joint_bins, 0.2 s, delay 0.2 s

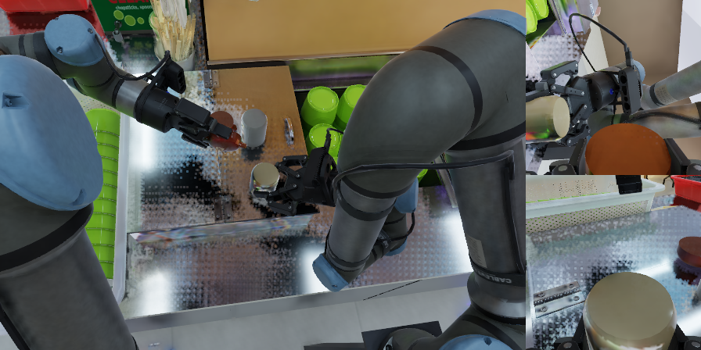R joints -61 -139 -144 69 122 -19, 417 -70 128, 38 81 -44, 91 -42 0, 63. L joints -84 -123 -92 -132 37 87, 451 5 263, -49 -86 -11, -17 -4 99, 65. Camera 91 22 855, 42 -12 -90, -13 -99 7

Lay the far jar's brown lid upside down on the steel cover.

128 129 128 128 128 128 248 125 130 112 175 131 173 73
